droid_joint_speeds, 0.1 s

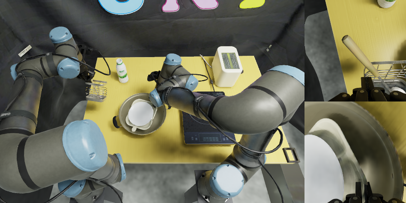R joints -52 -103 -115 -53 111 0, 421 -27 88, -21 28 -94, 56 -75 -35, 8. L joints -70 -84 -109 -73 89 29, 477 325 243, 9 -2 -100, -17 -99 0, 3. Camera -118 -33 999, 53 2 -85, 0 -100 -2

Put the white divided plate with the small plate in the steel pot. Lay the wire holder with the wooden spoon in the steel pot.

[0.07, -0.01, -0.02, 0.02, -0.15, 0.08, 1.00, 0.00, 0.00, 0.00, 0.00, 0.00, 0.00, 1.00]
